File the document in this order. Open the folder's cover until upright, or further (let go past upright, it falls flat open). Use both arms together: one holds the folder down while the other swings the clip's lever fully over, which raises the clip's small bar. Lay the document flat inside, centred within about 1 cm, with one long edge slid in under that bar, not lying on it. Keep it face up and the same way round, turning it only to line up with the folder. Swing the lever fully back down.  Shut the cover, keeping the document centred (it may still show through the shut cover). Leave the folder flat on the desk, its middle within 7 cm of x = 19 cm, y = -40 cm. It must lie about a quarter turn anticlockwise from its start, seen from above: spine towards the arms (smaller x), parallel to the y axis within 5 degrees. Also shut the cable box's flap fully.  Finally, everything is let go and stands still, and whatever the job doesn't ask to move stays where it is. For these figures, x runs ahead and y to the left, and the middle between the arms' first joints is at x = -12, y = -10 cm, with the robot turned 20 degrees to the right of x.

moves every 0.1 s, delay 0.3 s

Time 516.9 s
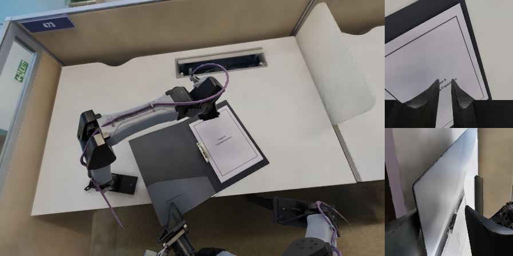C570 R468661230440529574504408540054 L513655322539583540590456502015

R503463510487511516500 L494501540508511502500
R500464509490510516500 L494502532506509502500
R500464509489510518500 L492503531506509503500
R503465510489511516500 L492502533507510503500
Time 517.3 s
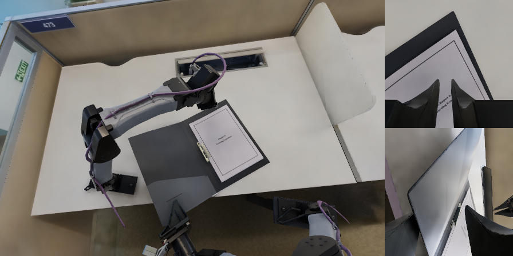C570 R470657232444533576513413548054 L512654334541579545590457492015

R505463512488512516500 L491501539509511503500
R501465510490510517500 L491503531507509503500
R501465511489510517500 L489504531507509504500
R504467511489511515500 L489503533508509504500
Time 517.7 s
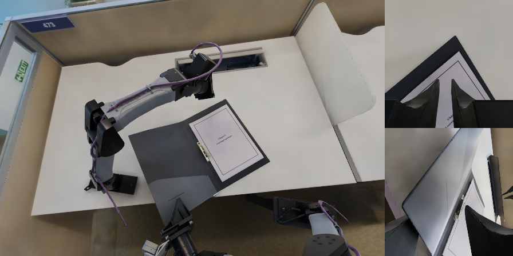C570 R473653234449537577522418553054 L510652345542576549590460484015

R506466512487511516500 L488501539509510504500
R502469510489509516500 L488503531507508503500
R502468510489509516500 L486503531507508504500
R504469510489510514500 L486503532508509505500
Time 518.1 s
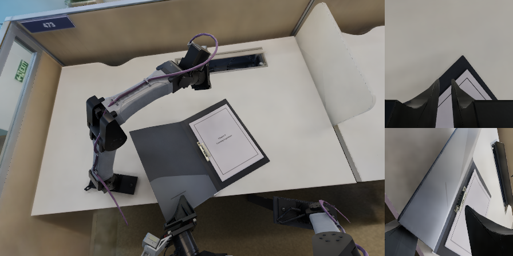C570 R476649236453541579532425558054 L507651356543572554590465476015

R506469511487511514500 L484502537509509505500
R502471510489509514500 L486504529507507504500
R502472510489509514500 L483504530507507505500
R505473510488509512500 L483502531508508505500
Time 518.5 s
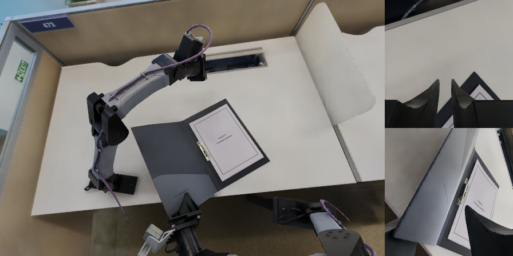C570 R480646238458546578541433562054 L502649367543569559590470469015

R506473510486510512500 L480501537510509506500
R502474509489509512500 L483503529507507505500
R502475509489509512500 L481504529507507506500
R505476509488509511500 L481503530508508506500
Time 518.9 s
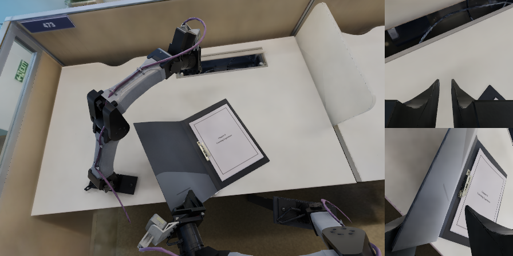C570 R483643241462552576549442565054 L497647377542564564590477464015

R507475510486510511500 L478502534510508507500
R504476509489508511500 L481503527507507506500
R504477509489508511500 L479503528507506507500
R507478509488509509500 L479503529508507507500
